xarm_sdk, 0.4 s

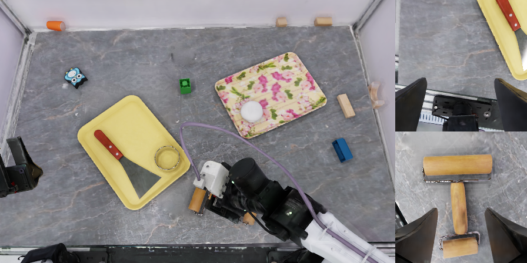R 168 -90 86, 25 58 -77, 93 -37 2, 59. L 191 344 242, 56 9 -82, 18 -98 1, 84. Camera 64 -39 817, 35 2 -94, 0 -100 -2
right.set_servo_cartesian([168.1, -90.3, 86.1, 178.7, -39.5, 68.9])
right.set_gripper_position(597)
left.set_servo_cartesian([191.0, 344.0, 242.4, 179.2, -34.6, 10.9])
left.set_gripper_position(846)

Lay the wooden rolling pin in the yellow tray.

right.set_servo_cartesian([161.0, -100.0, 82.7, 180.1, -38.6, 69.2])
right.set_gripper_position(600)
left.set_servo_cartesian([191.1, 343.9, 242.2, 179.2, -34.5, 10.8])
left.set_gripper_position(850)
